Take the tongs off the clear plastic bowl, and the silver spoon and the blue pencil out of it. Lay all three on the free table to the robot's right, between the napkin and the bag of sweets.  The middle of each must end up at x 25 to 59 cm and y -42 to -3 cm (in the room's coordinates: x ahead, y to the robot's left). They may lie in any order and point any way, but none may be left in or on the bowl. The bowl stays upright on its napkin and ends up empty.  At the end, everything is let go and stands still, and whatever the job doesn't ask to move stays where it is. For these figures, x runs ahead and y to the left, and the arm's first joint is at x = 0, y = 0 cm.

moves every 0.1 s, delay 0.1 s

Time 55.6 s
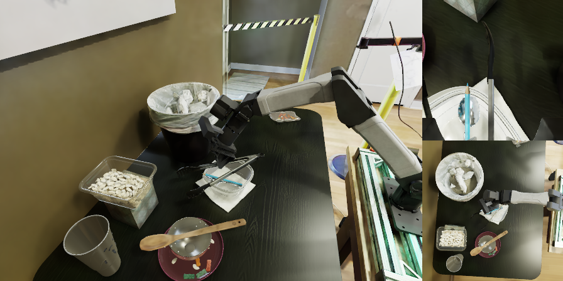C538 R505637391444582488477498597035

R500500500499500499465
R500500500499500499479
R500498500499500499495
R500499500499500499495
R501499500499500500495
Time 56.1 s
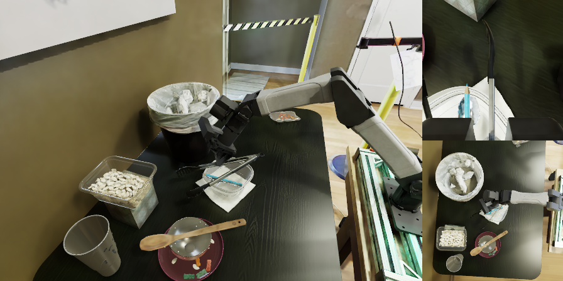C538 R505637391445583488476498597005

R501491500500500501495
R501484500
R505469498501500503495
R509453496501500503495
R515437494501500504495
R520421491502500505495
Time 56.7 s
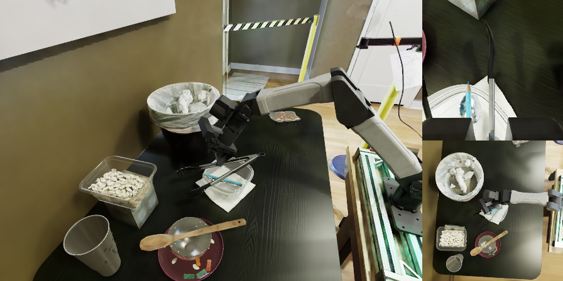C538 R506637391447584487476500597005

R513427494503500507495
R511435496503500507495
R510451496502500505495
R510466496501500503495
R506469497501500504495
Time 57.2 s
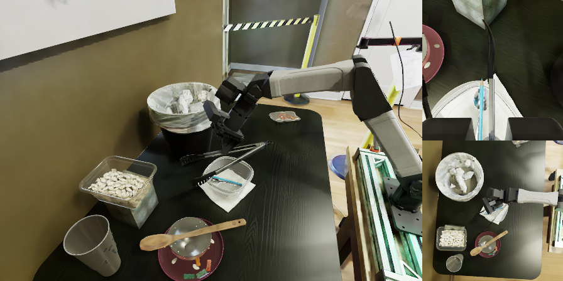C538 R511622389446583488476499597005

R502468499502500506495
R500467500502500506495
R500467500502500507495
R500467500502500507495
R498467501503500507495
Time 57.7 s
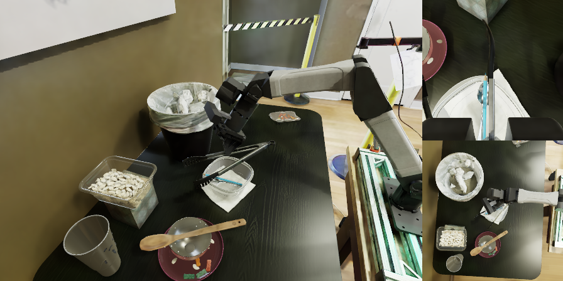C538 R512621388447584487476500597005

R499474501502500506495
R499486500501500503495
R499498500
R499505500
R499506500
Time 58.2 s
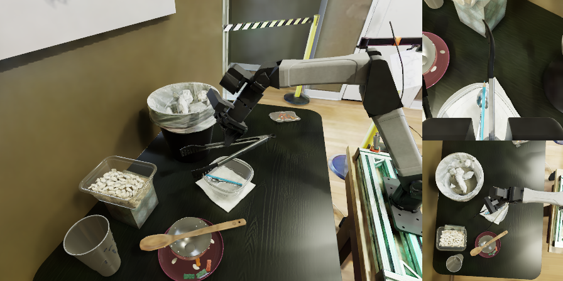C538 R512612389442581489477496597005

R499506500
R500506500
R499506500
R499505500
R500505500
R500505500
R499505500
R506505504499502500495
R512505509499504500495
R524505516500507500495
R533500523500510501495
R532488527502512505495
R529475532504513509495
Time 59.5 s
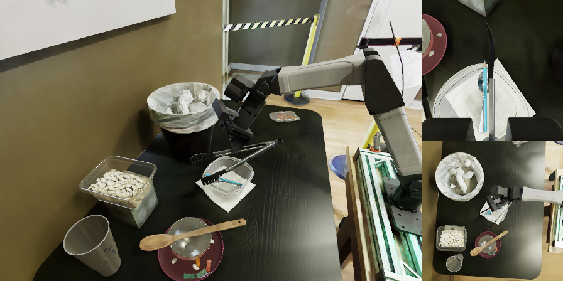C538 R520621391449585488481502598005

R526471532506514511495
R528474532506514510495
R520480525505511508495
R522484526505511506495
R526486527504512506495
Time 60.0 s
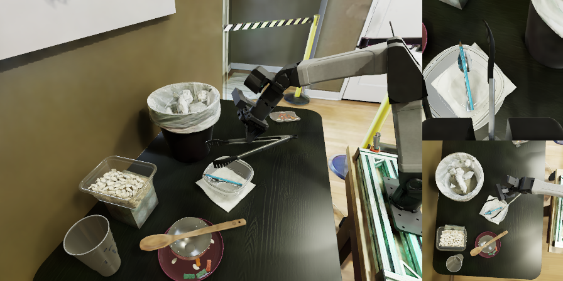C538 R532618401444583497494500600005

R534487529504514505495
R527485524504512505495
R525484526505512506495
R526486526506512506495
R532490528505514506495
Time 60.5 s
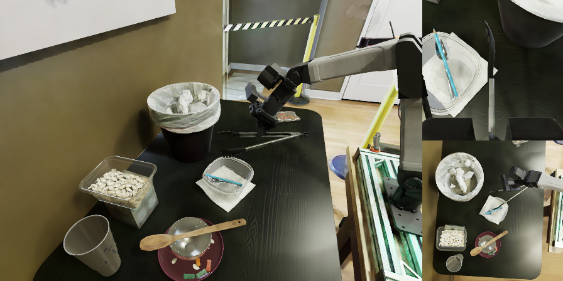C538 R543619409444583504507499600005

R525489524505512505495
R524492527505512505495
R523494529505512505495
R529498531505514505495
R523495525505512505495
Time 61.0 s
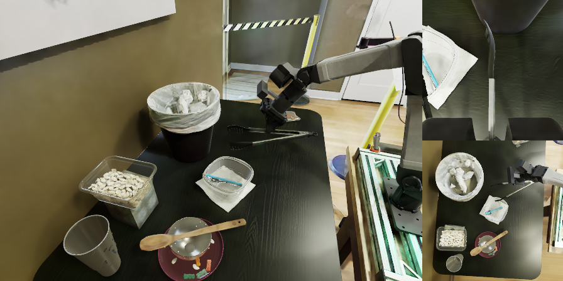C538 R553621418445582512520499598005

R522498527505512505495
R519500529506512505495
R521504534506513505495
R517503527506511504495
R517510528505511503495
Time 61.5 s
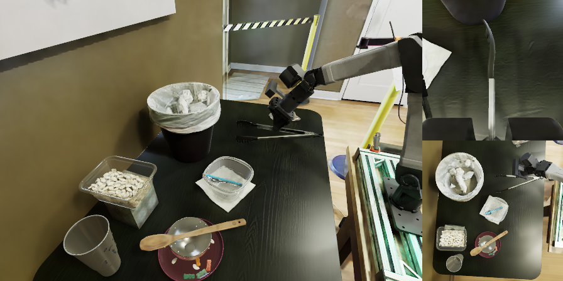C538 R562625428445581521533498594005

R515519528504512502495
R517527532503513502495
R515526526501511501495
R517528526501512501495
R516527528502512501495
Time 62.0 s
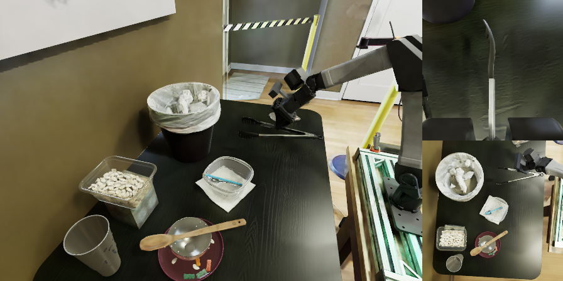C538 R567631438447580528543497590005

R516530533503513502495
R514525526503511501495
R515526525502511501495
R512524525503511501495
R512526526503511501495
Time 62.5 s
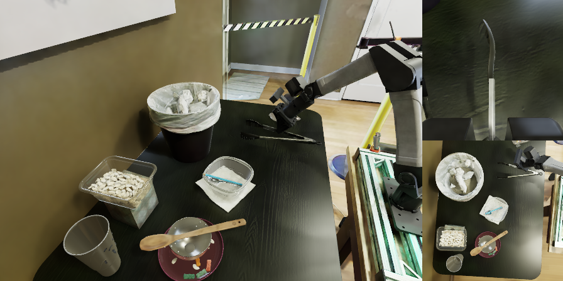C538 R572642446450580533552498585005

R512522522502510501495
R509517518502508501495
R504512515503506501495
R501510514504504501495
R502510512503504501495
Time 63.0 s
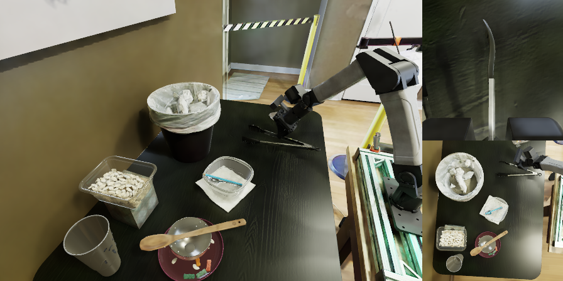C538 R575652449453582534558500582005

R502508512503504501495
R502505512503504501495
R502504512503504501495
R502504512503504501495
R502503512504504501495
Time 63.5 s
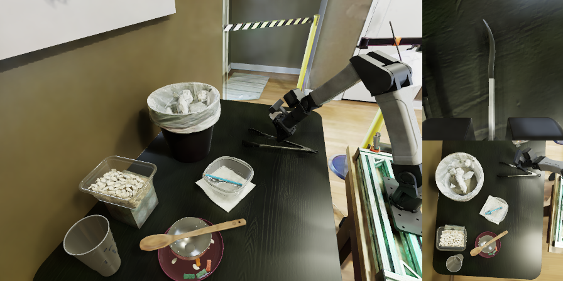C538 R575656449454582532558500582005

R502502511504504501495
R503501511504504501495
R503500510503504501495
R503500509503504501495
R503500509503504501495
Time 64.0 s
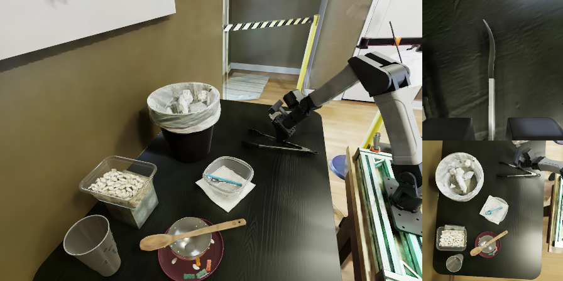C538 R575657449453582533558500582005

R504500509503504501495
R503500509503504501495
R504500507502503500495
R503501504
R502501501
hold
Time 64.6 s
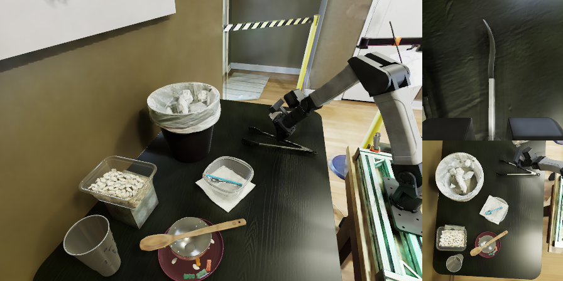C538 R575657452454581537560498580005

hold
hold
R500500499500500500520
R500500499500500500520
R500500499500500500518
R501501497
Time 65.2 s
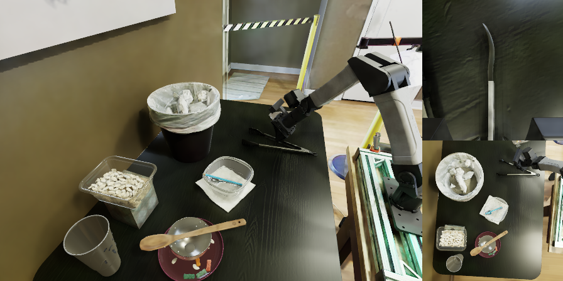C538 R575657452454581537561498579026

R501502497
R501502497
R501501497
R501494496
R502486496
R500468492501499500500
R498449488502498501500
R488443480502494500500
R480447474502491500500
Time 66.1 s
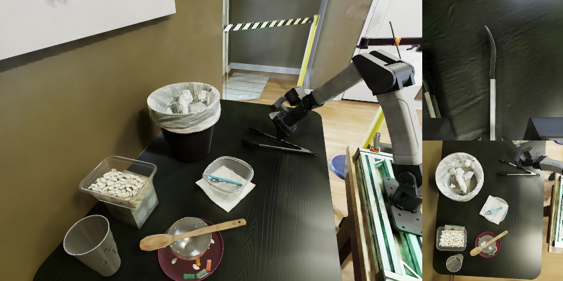C538 R576652451454580537561498579024

R473461464500488498500
R479479466497490497500
R481483465497490496500
R481482465498489496500
R476476463499487496500
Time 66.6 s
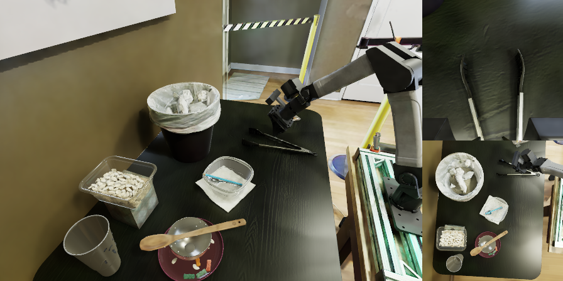C538 R567642442451581533552498585024

R479475470500489497500
R478474470501489497505
R478472472501488498505
R473468469502487498500
R476468476503488499500
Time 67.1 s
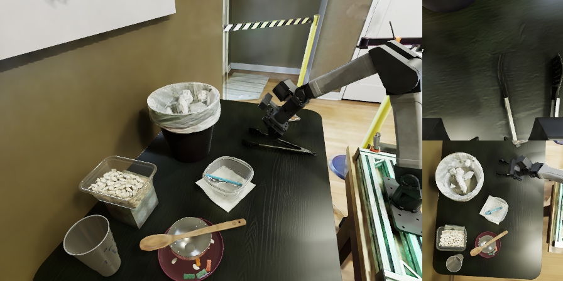C538 R559640430451584523541500591030

R476468475503488499500
R476469473502488499500
R473469468501487498500
R478471473502489499500
R478473471502488499500
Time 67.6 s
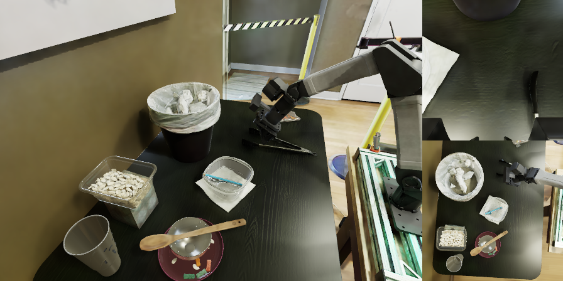C538 R549634420449585516529499596030

R479476470501488498500
R474475465501486498500
R478477472502488499500
R479485470501488498500
R481492468500489496500
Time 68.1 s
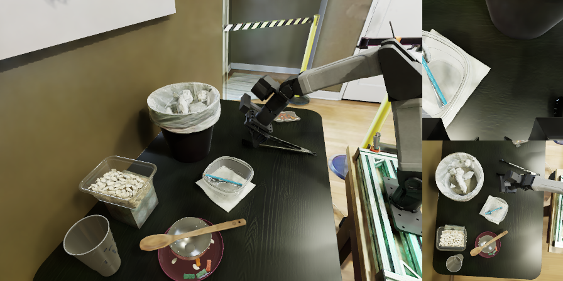C538 R539629409448585510516499599030

R476494464499487495500
R480497470499489496500
R482504469499489495500
R484509467498489494500
R479510464498488494500
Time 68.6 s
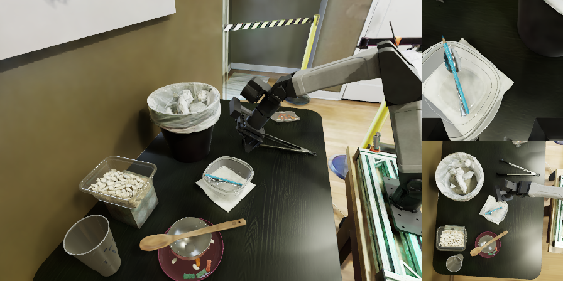C538 R530626399448585504505499600030

R482506469499489495500
R484505471499490496500
R487504476499491496500
R487504478500492496500
R488505477500492496500
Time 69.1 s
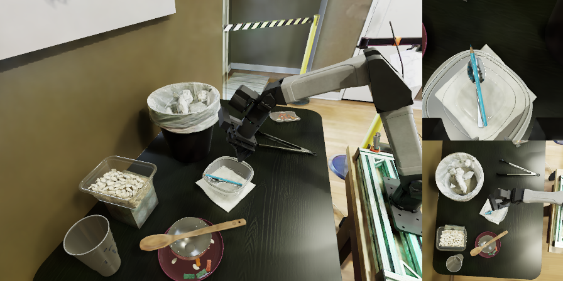C538 R522629389451587497495500600030

R492505478500492496500
R495504483500493496500
R496503487500494496500
R496502488500495497500
R496502487500494497500
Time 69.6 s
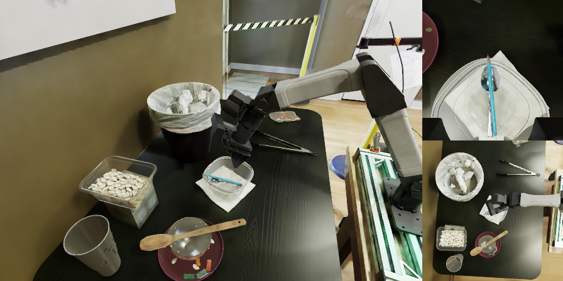C538 R518630384452588494489501599030

R496503486500494497500
R495503485500494497500
R497503487500495497500
R499502489500495497500
R501502492500496497500
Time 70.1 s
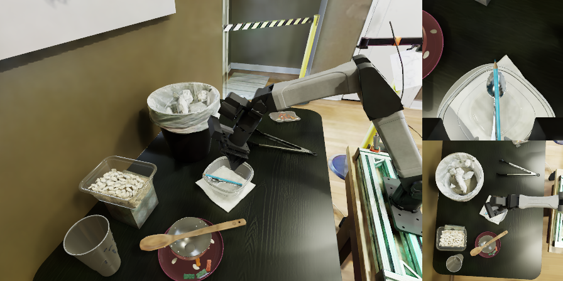C538 R516631382453588493487501599030

R501501493500496497500
R501502493500496497500
R501502493500496497500
R501502494500497498500
R502501495
